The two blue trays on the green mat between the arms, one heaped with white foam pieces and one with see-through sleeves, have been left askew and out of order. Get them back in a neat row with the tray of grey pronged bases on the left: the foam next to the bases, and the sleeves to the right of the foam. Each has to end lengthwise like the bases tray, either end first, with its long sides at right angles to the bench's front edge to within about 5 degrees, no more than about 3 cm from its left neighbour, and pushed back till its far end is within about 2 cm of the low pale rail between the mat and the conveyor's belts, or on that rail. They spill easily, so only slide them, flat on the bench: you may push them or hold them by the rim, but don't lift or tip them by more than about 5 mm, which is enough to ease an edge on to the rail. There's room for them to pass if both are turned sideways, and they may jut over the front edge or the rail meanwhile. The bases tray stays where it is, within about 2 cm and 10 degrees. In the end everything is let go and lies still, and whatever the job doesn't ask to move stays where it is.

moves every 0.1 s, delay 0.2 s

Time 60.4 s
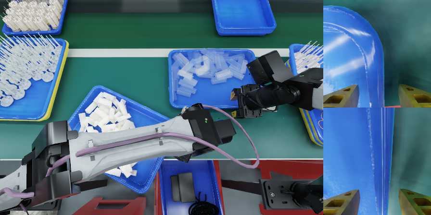C569 R563634302480596520502521402041 L505636270477597510585525454042

L503492503501499497500
L503492503501499497500
L503492503501500497500
L503484503501500497500
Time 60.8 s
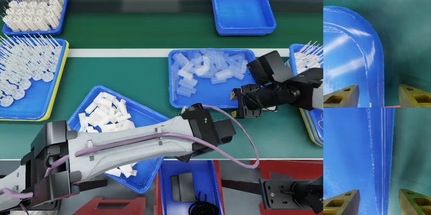C569 R563634302480596520502521402041 L505636270477597510585525454042

L503476503501500497500
L503476503501499497500
L502479503501499497500
L500489502
L499495502
L500498502
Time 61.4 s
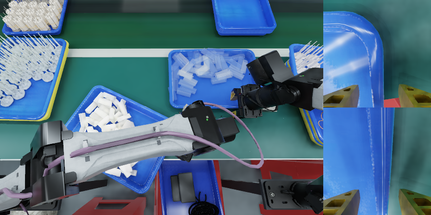C569 R563634302480596520502521402041 L506633271479597511585524454042

L500501502
L502502503
L503501503501500497500
L504498503501500497500
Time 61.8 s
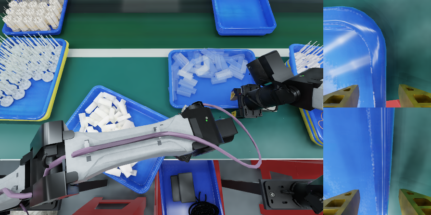C569 R563634302480596520502521402041 L505634270477597510585525454042

L503497503501500497500
L503496503501500497500
L503496503
L502495503
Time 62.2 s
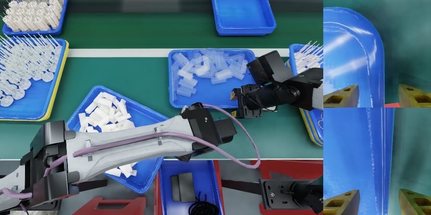C569 R563634302480596520502521402041 L506635270478597510585525454042

L502495503
L502495502
L502495503
L502495503
L502494502
L502494502
L502494503
L502494503
L502494503
L502494503
L502494502
L502494502
L502494503
L502494503
L502494502
L502494502
L502494503
L502494503
L502494502
L502494502
R500500500500500500495 L502497502500499498495
R500500500500500500495 L502500503500499498495
R500500500500500500490 L502499502500500498490
R500500500500500500490 L502499502500500498490
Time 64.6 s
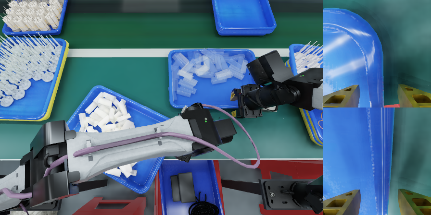C569 R563634302480596520502521402038 L506636271478597511585524454039

R500500500500500500490 L501499502500499498490
R500500500500500500490 L501499502500499498490
R500500500500500500490 L501499502500500498490
R500500500500500500490 L502498503500500498490
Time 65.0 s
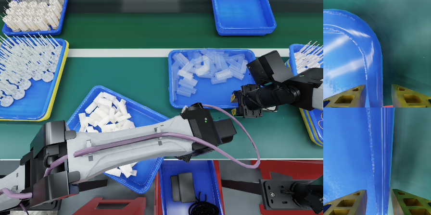C569 R563634302480596520502521402024 L506636271478597511585524454025

R500500500500500500491 L502498503500499498490
R500500500500500500493 L502497502500499498492
R500500500500500500495 L504498501500500497494
R500500500500500500495 L506498501500500496495
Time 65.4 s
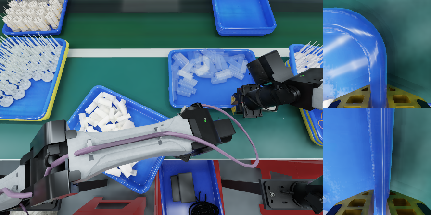C569 R563634302480596520502521402008 L505636271477597511585525454009

L507498500500500496500
L505498500500500496500
R500502499498500500500 L505501501500500495500
R500503499497500500505 L505504500499500494500
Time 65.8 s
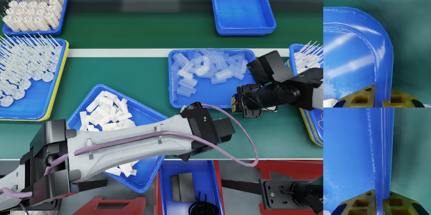C569 R563634302480596520501521402004 L505636271477597510585525454004

R500504499496500500500 L505505501499499494505
R499503500497500500500 L505505500499499495500
R500503500 L505505500499499496500
R500503500 L505505500499499496500
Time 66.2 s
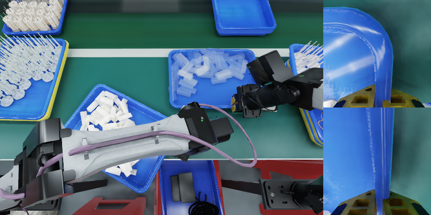C569 R563634302480596520501521402004 L505636271480597511585523453004

R500503501 L505505500499499497500
R500503501 L505505500499499497500
R500503501 L505505500499499497500
R500503500 L505505500499499497500
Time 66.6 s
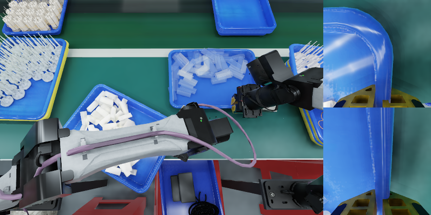C569 R563634302480596520501520402004 L505636271480597511585522453004

R500503501 L505505500499499497500
R500503500 L505505500499499497500
R500503500 L505505500499499497500
R500503501 L504504500498499497500
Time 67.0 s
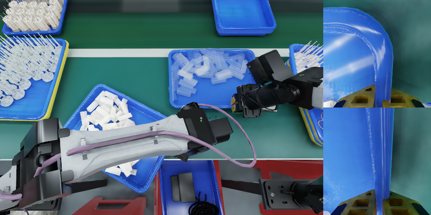C569 R563634302480596519501520402004 L505636271480597511585522453004

R500503501 L503504500498499498500
R500503501 L503504500
R500503501 L503504500
R498496504501500500500 L506489501500499496500
R496488508504500501500 L509475502501500493500
R496487508504500502500 L510474502501500493500
R496492497500495502500 L510476500501504493500
R497497486496491502500 L510478498501509494500
R499497484497489501500 L509479494502511493500
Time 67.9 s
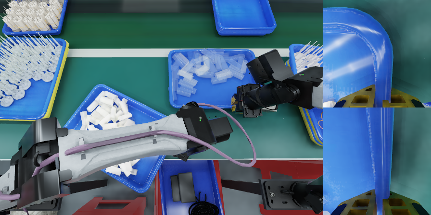C569 R563634302480596519501520402004 L505636271481598511586522453004

R500497482497487502500 L507480492502513493500
R502498480497485502500 L505481487502517494500
R503499478497482502500 L504483485503519495500
R503499475497480502500 L501485484503521496500
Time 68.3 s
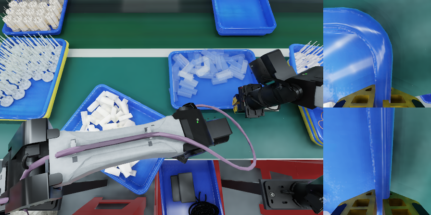C569 R564634301480596518504519402004 L505634269485598511584519450004

R503499473497478502500 L501486482504523496500
R503498472497477502500 L500485481503524495500
R504498472497476502500 L500484481503525495500
R504498473497474503500 L499484482503525495500
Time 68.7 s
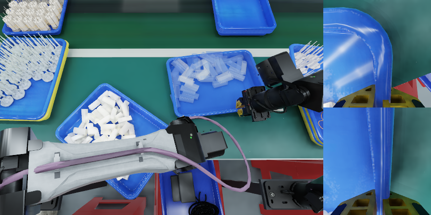C569 R567634298478596516515520403004 L502635263485598513577519439004

R503497474498473503500 L499485483503524495500
R502496480499471503500 L497486485503524496500
R500495485500470503500 L496486487504523496500
R501495490501470503500 L495487490504522496500
